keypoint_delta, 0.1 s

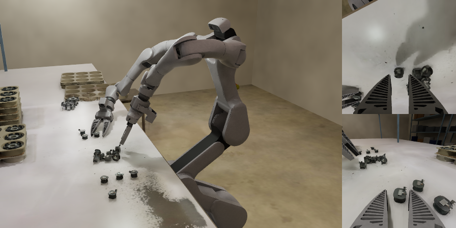R -405 804 1882, -13 44 -89, -99 0 15, 57. L -238 751 1687, -44 90 0, -1 0 -100, 45. Base. Camera 820, 0 34 94, 100 0 0

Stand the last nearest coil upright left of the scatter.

R501495501506498498497498499 L494507500501500494501500503 B500500500
